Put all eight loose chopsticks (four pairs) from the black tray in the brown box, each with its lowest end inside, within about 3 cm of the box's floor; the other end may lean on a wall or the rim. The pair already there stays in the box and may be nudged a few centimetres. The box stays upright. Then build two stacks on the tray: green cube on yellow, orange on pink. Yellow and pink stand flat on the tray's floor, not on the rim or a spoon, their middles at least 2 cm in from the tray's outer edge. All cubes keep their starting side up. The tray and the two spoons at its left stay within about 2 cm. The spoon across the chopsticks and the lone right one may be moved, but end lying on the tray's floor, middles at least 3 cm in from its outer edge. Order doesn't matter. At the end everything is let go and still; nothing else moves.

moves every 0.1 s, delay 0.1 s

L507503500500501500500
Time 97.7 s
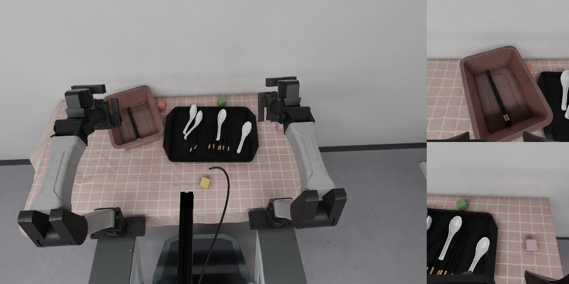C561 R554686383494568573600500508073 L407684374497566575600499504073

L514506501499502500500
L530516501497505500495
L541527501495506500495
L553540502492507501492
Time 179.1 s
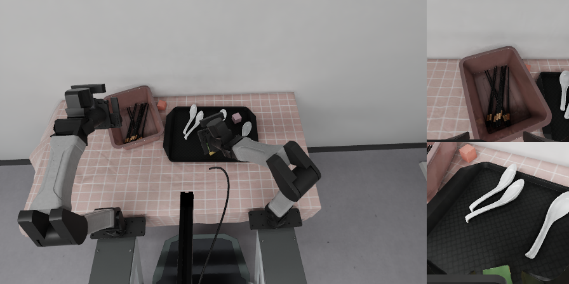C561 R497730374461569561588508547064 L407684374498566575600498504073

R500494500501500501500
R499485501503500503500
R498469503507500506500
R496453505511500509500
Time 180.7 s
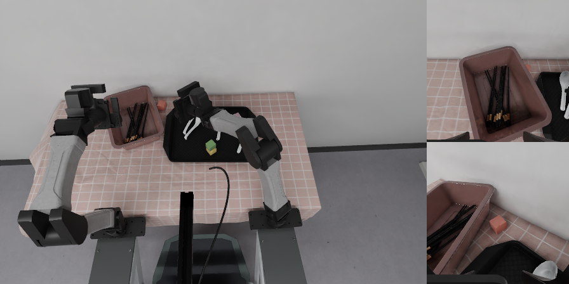C561 R460720414431542558569516571064 L407684374498566575600498504073

R458521548508485506500
R464526542507486505500
R477525527505489503500
R487523516504491502500
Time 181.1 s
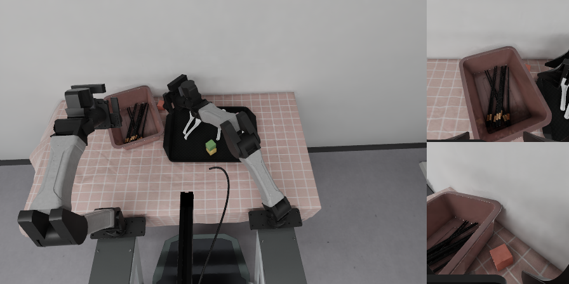C561 R447727427422534552559515579064 L407684374498566575600498504073

R494518508503494501500
R496513507503496501500
R499508506502498500500
R501504505
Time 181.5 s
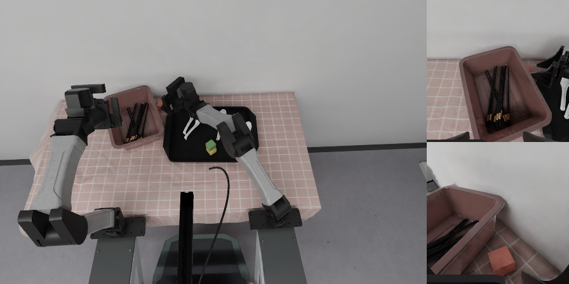C561 R443733429418532548555516582064 L407684374498566575600498504073

R502502505
R503503504
R503505503
R504507502
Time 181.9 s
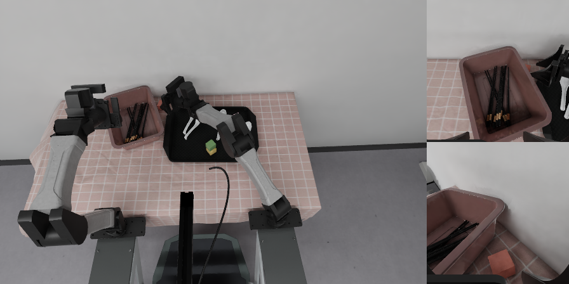C561 R443732430418531548554515583064 L407684374498566575600498504073

R504507502
R503505502
R502503502
hold
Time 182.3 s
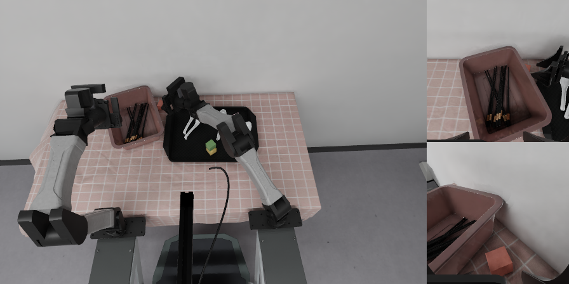C561 R443734431418532548554514583064 L407684374498566575600498504073

hold
R499498500
R499498500
R499498500
R499498500
R499498500
R499498500
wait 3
R492499500
R485499499501499501500
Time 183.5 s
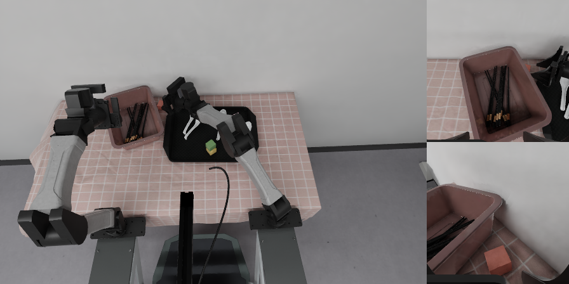C561 R443734431418532548554514583064 L407684374498566575600498504073

R483503501
R483510502
R482516501
R482518500
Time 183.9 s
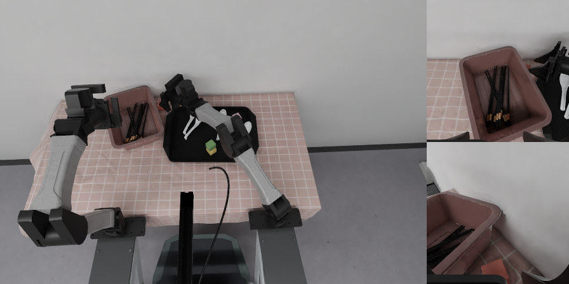C561 R440732434417529549553513584064 L407684374498566575600498504073

R483517500
R485514500
R490512498
R494510496
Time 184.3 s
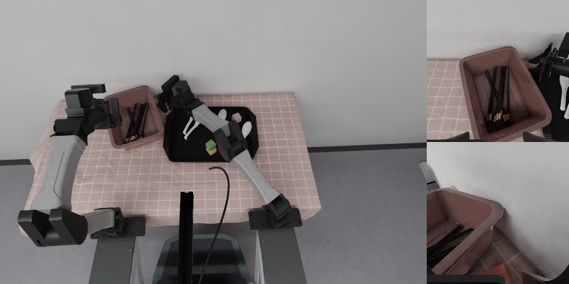C561 R436736436417529547553513584064 L407684374498566575600498504073

R495510495
R495511495497501499500
R496511495497501499500
R496510494
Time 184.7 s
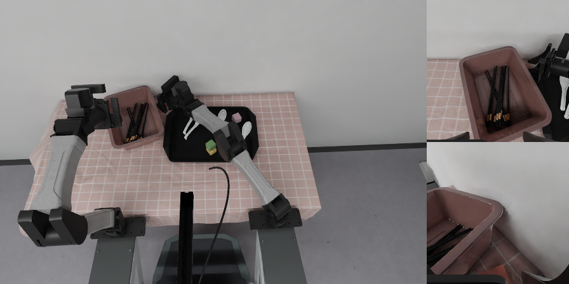C561 R436737436417529547553513584064 L407684374498566575600498504073

R496510494497501498500
R496510494497501498500
R496509494
R495508494
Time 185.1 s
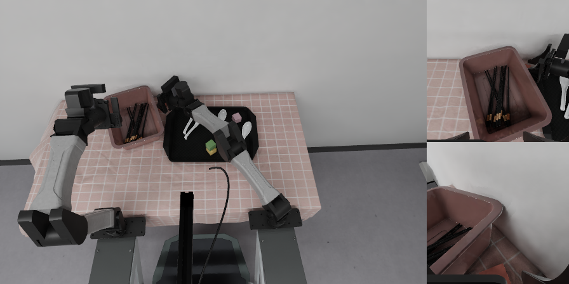C561 R436737436417530548553513584064 L407684374498566575600498504073

R496507495
R497506496
R499503499
hold
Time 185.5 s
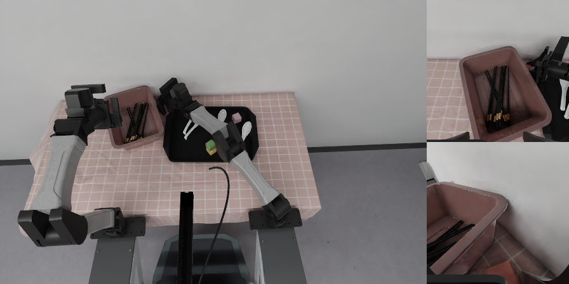C561 R435740434418532547553514584064 L407684374498566575600498504073

R501498502
R501497501
hold
hold
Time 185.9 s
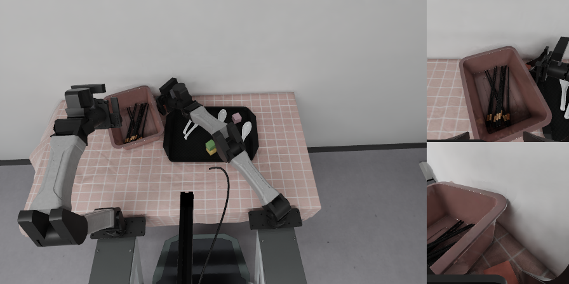C561 R435739434418532547554514583064 L407684374498566575600498504073

hold
R501499501500500500460
R501499500500500500460
R501499501501500501475
R501500501500500500491
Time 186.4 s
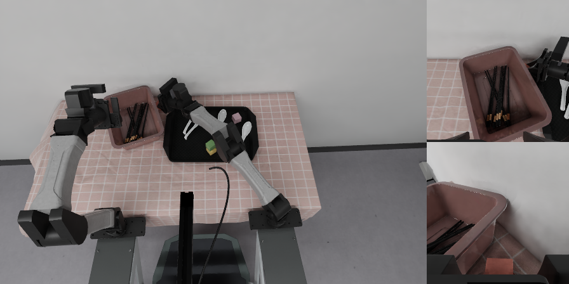C561 R434739434418532547554514583033 L407684374498566575600498504073

R502501500500500500492
R502502500499500500492
R501494500501500500490
R500485501502500501490
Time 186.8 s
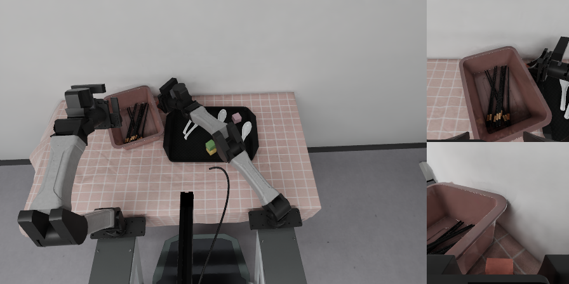C561 R434739434418532548554514583032 L407684374498566575600498504073

R499474502503500502490
R498461503504501503490
R509453504504504503490
R521445504504508503490
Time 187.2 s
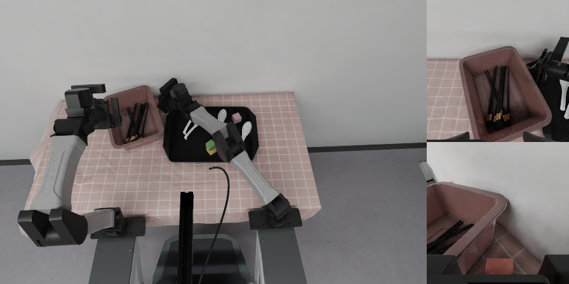C561 R435739434418532548554514583032 L407684374498566575600498504073

R542440498505513503490
R559440493505516503490
R577448491504519502490
R586458492503521502490
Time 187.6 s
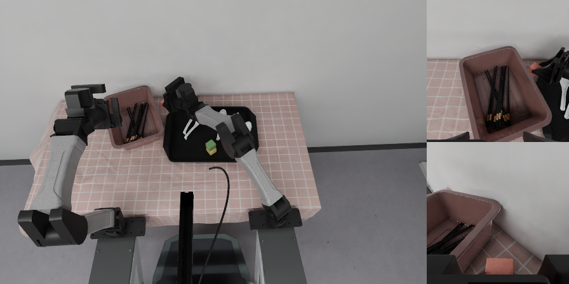C561 R446730430423531556562513578032 L407684374498566575600498504073

R588470490502521502490
R587477487501520501490
R584480484501518501490
R582477484502518501490
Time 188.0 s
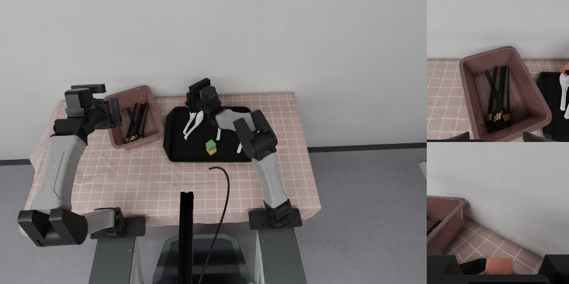C561 R475724426437531571577513563032 L407684374498566575600498504073

R580476484503518502490
R579477484503518502490
R578483483503518501490
R577488483503518501490
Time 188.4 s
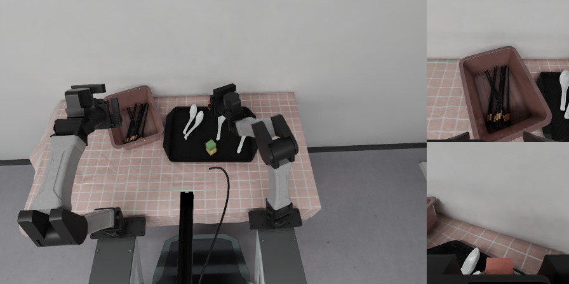C561 R502722421452531582587513547032 L407684374498566575600498504073

R568496485502517501490
R559501487502515501490
R538504491502511501490
R522506494502508500490
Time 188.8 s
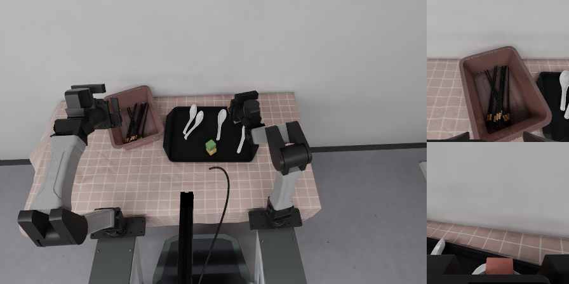C561 R525725416469531590595513529032 L407684374498566575600498504073

R509505498502505500490
R505508500502503500490
R503510499
R502512497
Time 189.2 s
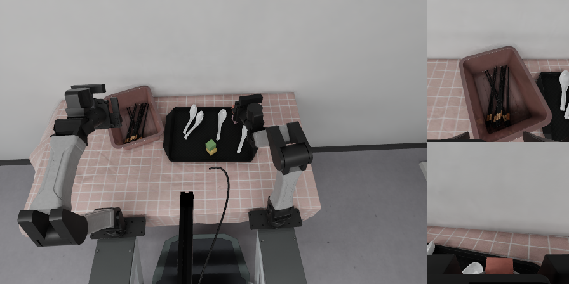C561 R527724417472527592596513526032 L407684374498566575600498504073

R502510497
R502505499
R501505499
R501505499
R501504499
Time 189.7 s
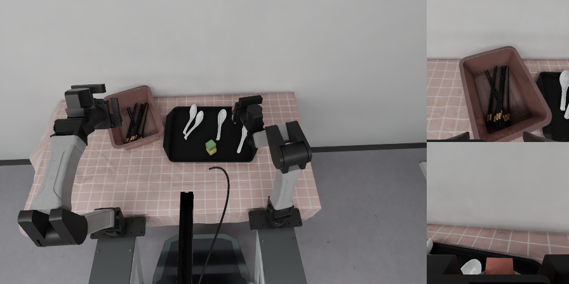C561 R527726416472528592596513525032 L407684374498566575600498504073

R501503498
R501502499
hold
hold
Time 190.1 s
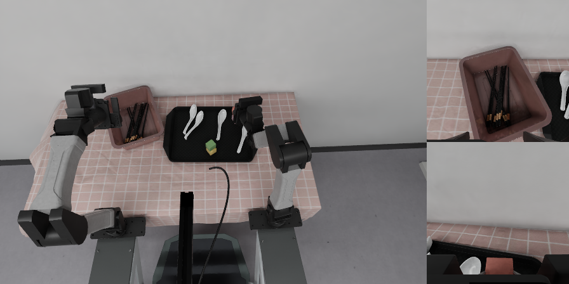C561 R527727416472529592596513525032 L407684374498566575600498504073

hold
R501502499
R501504498499500500490
R502508497
R503509497498500500490
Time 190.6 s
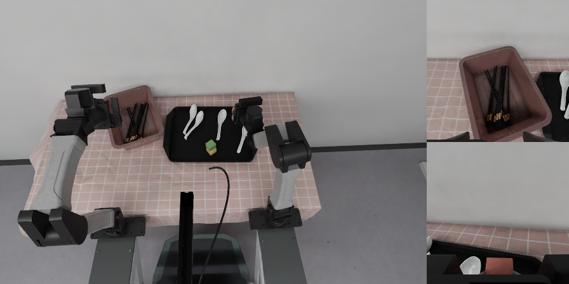C561 R528728416472529592596513525032 L407684374498566575600498504073

R503509496
R503507497498500500490
R502504498
R501502499
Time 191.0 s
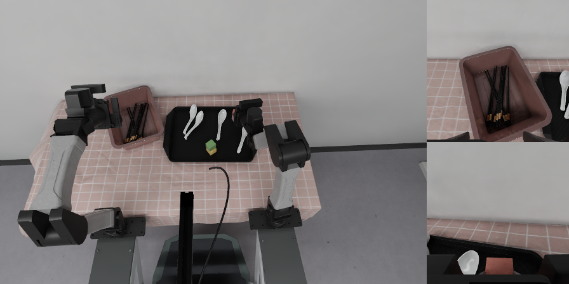C561 R528730415473531591596513525032 L407684374498566575600498504073

R501501499499499500528
R501501499499499500528
R501501500499499500520
hold
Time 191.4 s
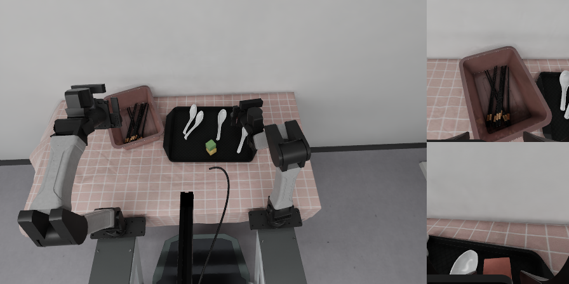C561 R529730415473531591596513524060 L407684374498566575600498504073

hold
hold
hold
R499490501503500500500
